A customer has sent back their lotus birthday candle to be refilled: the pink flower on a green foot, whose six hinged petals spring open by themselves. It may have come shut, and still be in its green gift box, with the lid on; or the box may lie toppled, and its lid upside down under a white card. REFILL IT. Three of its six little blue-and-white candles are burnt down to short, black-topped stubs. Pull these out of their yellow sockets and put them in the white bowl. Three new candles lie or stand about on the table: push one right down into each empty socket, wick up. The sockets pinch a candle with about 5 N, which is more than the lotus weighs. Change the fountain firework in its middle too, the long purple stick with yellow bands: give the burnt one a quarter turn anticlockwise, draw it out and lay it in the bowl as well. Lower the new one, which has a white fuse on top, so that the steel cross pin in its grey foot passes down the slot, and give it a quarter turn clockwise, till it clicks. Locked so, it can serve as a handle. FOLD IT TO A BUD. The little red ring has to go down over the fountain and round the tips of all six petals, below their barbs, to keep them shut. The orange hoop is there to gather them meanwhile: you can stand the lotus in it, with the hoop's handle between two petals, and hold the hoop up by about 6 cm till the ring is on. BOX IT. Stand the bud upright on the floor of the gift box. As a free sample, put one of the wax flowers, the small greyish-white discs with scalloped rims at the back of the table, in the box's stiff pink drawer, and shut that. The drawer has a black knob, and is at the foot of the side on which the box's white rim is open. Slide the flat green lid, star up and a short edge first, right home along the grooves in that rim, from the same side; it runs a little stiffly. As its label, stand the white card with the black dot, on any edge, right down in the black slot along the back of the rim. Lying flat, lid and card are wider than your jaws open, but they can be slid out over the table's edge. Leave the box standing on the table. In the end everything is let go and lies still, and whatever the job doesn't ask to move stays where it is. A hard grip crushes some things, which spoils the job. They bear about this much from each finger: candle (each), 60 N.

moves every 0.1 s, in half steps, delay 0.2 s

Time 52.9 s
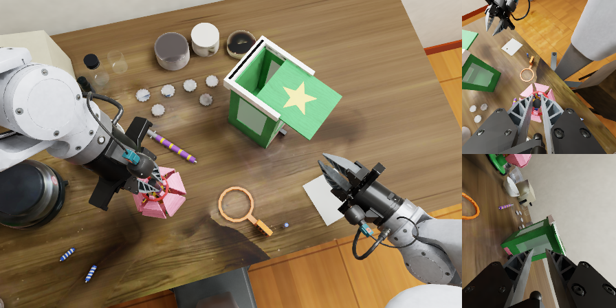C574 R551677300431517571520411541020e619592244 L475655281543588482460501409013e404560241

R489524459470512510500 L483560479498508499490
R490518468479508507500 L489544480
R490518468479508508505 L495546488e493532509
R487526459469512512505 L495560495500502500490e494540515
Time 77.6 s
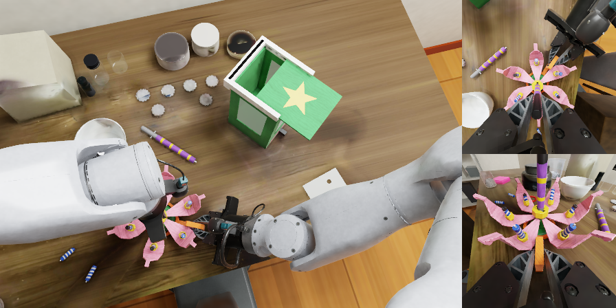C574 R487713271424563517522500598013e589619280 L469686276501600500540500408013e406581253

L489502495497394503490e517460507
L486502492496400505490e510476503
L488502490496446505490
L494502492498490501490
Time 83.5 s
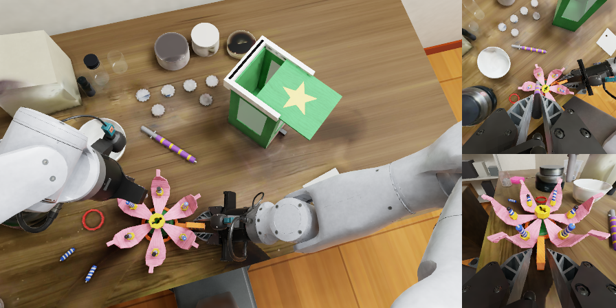C574 R489711270422563503505501600024e591614281 L458666284515598511591491459013e393574232

R536464506 L445524532512500479490e479522448
R533464507 L441522533511500482490
R521480508 L443524533512500481490
R508494509 L440526535512502479490
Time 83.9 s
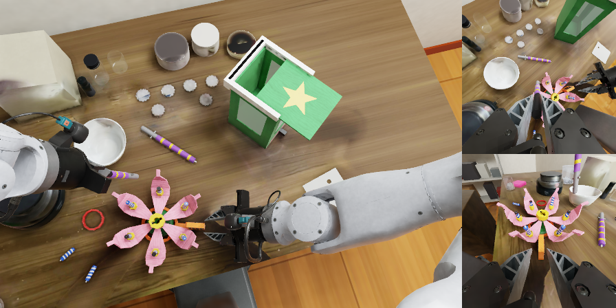C574 R495704269422563503505501600024e598608277 L448670292530593520587481455013e386581220

R503500505 L441526531510502480490
L441526533512500481490
L440528535512502481490
L439528530511502482490
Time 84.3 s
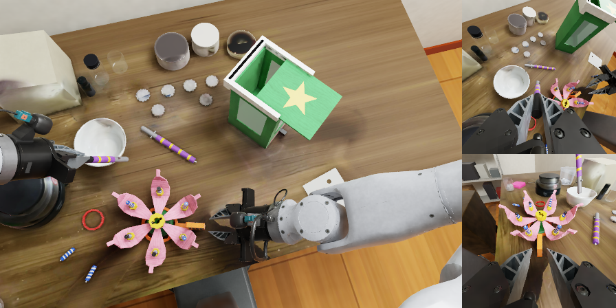C574 R497702270422563504505500600024e600606275 L437673300545585528582473450013e385586216

L443528533511502482490
L443530533512504481490
L443530532511504482490
L459552511509500484490
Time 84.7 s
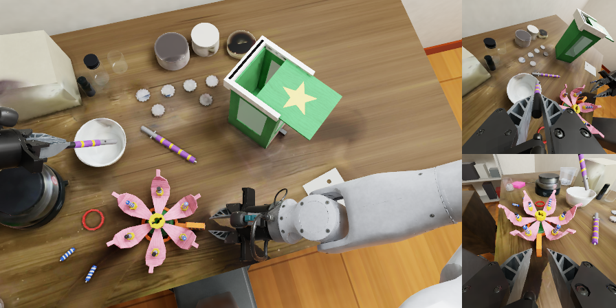C574 R497702270422563504506500600024e601606275 L426677307559573535576466445013e385589219

L480564498509500484490
L491560487504500487490
L494546492503500490490
L495538495504500493490
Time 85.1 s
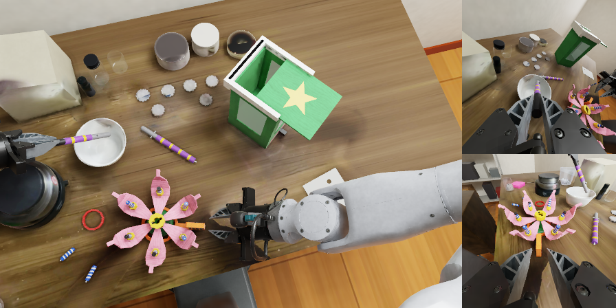C574 R497702270422563504506500600024e601606275 L419686310568562540571461441013e388597225

L495536495504500495490
L498530493502502494490
L499524496502502494490
L501516498
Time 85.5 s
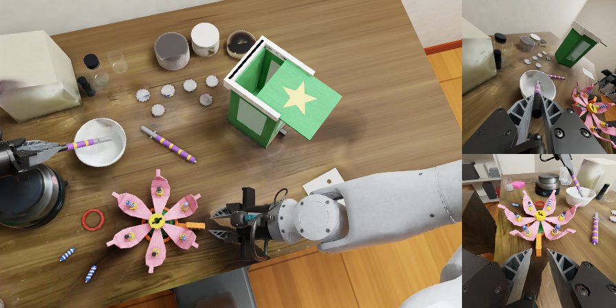C574 R497702270422563504506500600024e601606275 L418692309571556542569459440013e389603228

L501514496
L502512499
L502514499
L504512499
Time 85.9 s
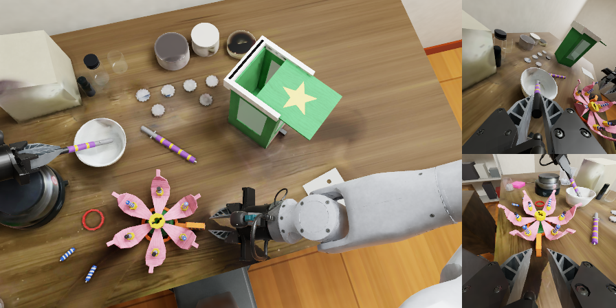C574 R497702270422563504506500600024e601606275 L417695309572555543568458439013e391606230

L502512499
L502510499
L502506499
L504502499
